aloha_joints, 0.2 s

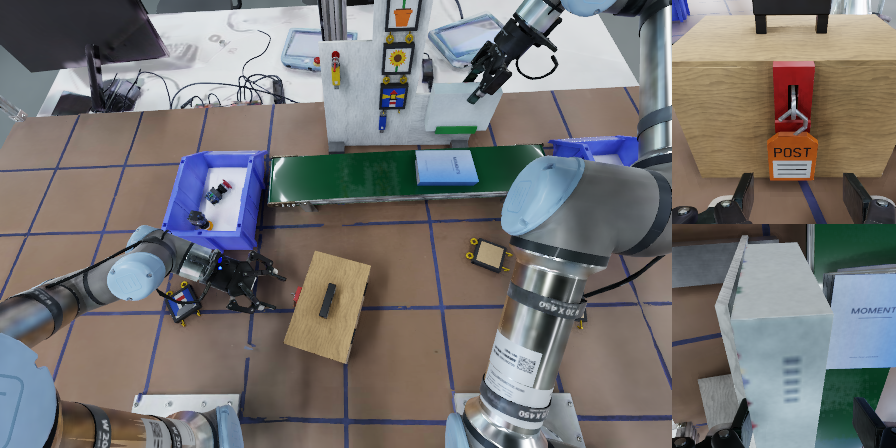R joints 76 -32 21 -62 -66 -283, 805 -331 223, -16 47 -87, -98 4 20, 71. L joints -70 -103 -132 -82 46 148, 341 155 82, -26 -83 -50, -96 30 0, 66. Camera 183 -26 814, 41 5 -91, -1 -100 -6
[-1.225, -1.791, -2.305, -1.425, 0.806, 2.580, 0.75, 1.324, -0.566, 0.371, -1.083, -1.161, -4.944, 0.81]

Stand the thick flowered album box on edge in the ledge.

[-1.225, -1.791, -2.305, -1.425, 0.806, 2.580, 0.75, 1.266, -0.550, 0.348, -0.976, -0.975, -5.055, 0.82]
